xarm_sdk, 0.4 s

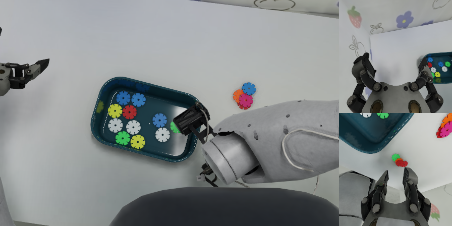R 272 -79 97, 3 0 -100, 61 -79 2, 40. L 458 347 219, 79 -21 -57, -27 -96 -2, 121. Camera 187 30 1020, 19 1 -98, 5 -100 0
right.set_servo_cartesian([271.9, -79.3, 97.3, 178.9, -1.4, 37.6])
right.set_gripper_position(279)
left.set_servo_cartesian([457.8, 347.3, 218.9, -177.9, -54.9, -17.4])
left.set_gripper_position(850)

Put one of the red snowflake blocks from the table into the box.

right.set_servo_cartesian([261.3, -104.7, 63.5, 178.4, -2.0, 42.6])
